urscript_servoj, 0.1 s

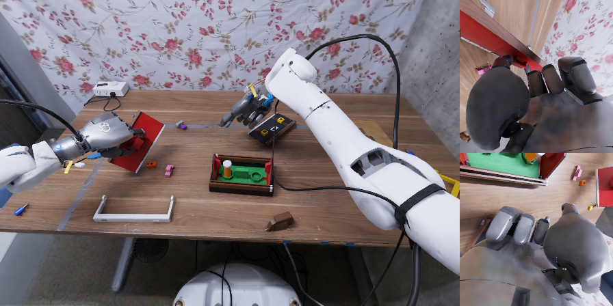R joints -15 -7 -33 -79 -33 -55 59, 618 44 135, -32 68 -65, -70 29 65, 37, tips -42 -137 237, -41 -185 237, -13 -138 139, 5 -143 129, 24 -149 124. L joints 64 59 2 -91 81 -28 30, 553 324 116, 60 -2 -80, 69 -49 53, 29, tips -55 149 224, -57 189 226, -25 148 130, -6 153 123, 13 163 111. Camera 39 18 617, 69 2 -73, 1 -100 -1
servoj([-0.2680, -0.1235, -0.5720, -1.3828, -0.5728, -0.9513, 1.0263]) # right
rq_move(154) # right
set_thumb([-0.042, -0.137, 0.237]) # right
set_index([-0.041, -0.185, 0.237]) # right
set_middle([-0.013, -0.138, 0.139]) # right
set_ring([0.005, -0.143, 0.129]) # right
set_little([0.024, -0.149, 0.124]) # right
servoj([1.1159, 1.0261, 0.0310, -1.5882, 1.4054, -0.4806, 0.5293]) # left
rq_move(177) # left
set_thumb([-0.055, 0.149, 0.224]) # left
set_index([-0.057, 0.189, 0.226]) # left
set_middle([-0.025, 0.148, 0.130]) # left
set_ring([-0.006, 0.153, 0.123]) # left
set_little([0.013, 0.163, 0.111]) # left

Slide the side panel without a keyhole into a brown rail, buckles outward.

servoj([-0.2671, -0.1260, -0.5753, -1.3842, -0.5661, -0.9522, 1.0227]) # right
rq_move(145) # right
servoj([1.0206, 1.0654, 0.1140, -1.6043, 1.5305, -0.5092, 0.5855]) # left
rq_move(255) # left
set_index([-0.056, 0.189, 0.226]) # left
